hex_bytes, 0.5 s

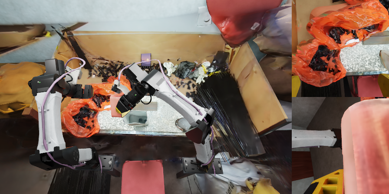R -127 617 305, -71 60 -36, 24 69 68, 2. L -327 621 406, 3 89 45, 100 -1 -5, 94. Camera 936, -1 85 52, 100 1 0

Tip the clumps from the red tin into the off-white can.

84C80C8167F79376F7FFF800800800800800800000
